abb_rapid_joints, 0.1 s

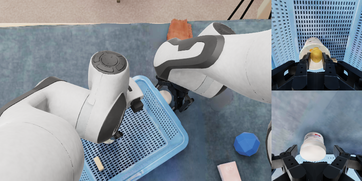R joints 4 17 17 -142 33 145 -3, 379 -39 39, -26 32 -91, -78 -63 0, 79. L joints 8 -19 -39 -168 -21 138 -5, 243 128 98, -20 8 -98, -77 -63 11, 25. Camera 81 20 891, 35 5 -94, 13 -99 0
T_ROB_R: MoveAbsJ [3.6,16.7,17.4,-142.0,33.4,145.3,-3.2], vmax, fine, tool0;
T_ROB_R: g_MoveTo 78.7;
T_ROB_L: MoveAbsJ [7.7,-19.3,-39.5,-168.1,-20.7,138.4,-5.2], vmax, fine, tool0;
T_ROB_L: g_MoveTo 25.1;

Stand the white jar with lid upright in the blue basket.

T_ROB_R: MoveAbsJ [3.6,18.6,17.4,-140.7,33.5,145.5,-3.7], vmax, fine, tool0;
T_ROB_R: g_MoveTo 78.5;
T_ROB_L: MoveAbsJ [8.0,-19.4,-40.1,-168.7,-20.0,139.5,-5.9], vmax, fine, tool0;
T_ROB_L: g_MoveTo 0.2;
